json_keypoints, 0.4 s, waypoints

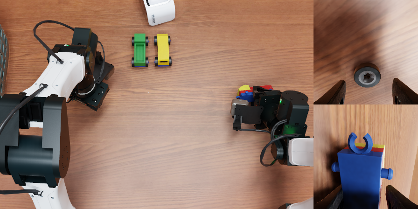R 354 -244 29, 78 12 -61, 61 0 79, 40. L 350 211 30, -2 0 -100, -47 -88 0, 44. Camera 24 60 916, 33 -3 -94, -4 -100 2
{"right": {"points": [260.2, -258.0, 101.8, 335.7, -243.6, 4.9, 372.7, -243.4, 52.3]}, "left": {"points": [352.3, 210.9, 149.5, 335.4, 183.2, 29.7, 365.5, 239.2, 29.4]}}

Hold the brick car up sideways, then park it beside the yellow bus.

{"right": {"points": [224.1, -259.1, 123.4, 300.0, -247.2, 20.3, 349.6, -247.1, 98.4]}, "left": {"points": [352.5, 210.7, 149.4, 335.3, 182.9, 29.6, 365.6, 239.1, 29.2]}}
